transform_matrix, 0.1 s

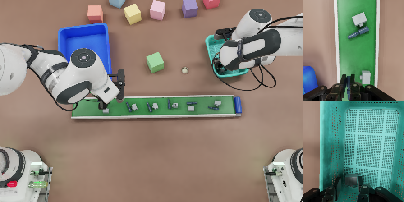R 428 -299 37, -2 10 -99, 23 -97 -10, 33. L 268 206 68, 0 1 -100, -100 -1 0, 9. Camera -86 0 1038, 34 2 -94, 0 -100 -2
right matrix: 0.972 0.234 -0.022 0.428 0.235 -0.967 0.101 -0.299 0.002 -0.103 -0.995 0.037; gripper: 0.033
left matrix: 0.009 -1.000 0.000 0.268 -1.000 -0.009 0.007 0.206 -0.007 0.000 -1.000 0.068; gripper: 0.009

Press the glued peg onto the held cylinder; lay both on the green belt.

right matrix: 0.972 0.233 -0.021 0.427 0.234 -0.967 0.101 -0.299 0.003 -0.103 -0.995 0.037; gripper: 0.032
left matrix: 0.010 -1.000 0.000 0.267 -1.000 -0.010 0.007 0.204 -0.007 0.000 -1.000 0.068; gripper: 0.000
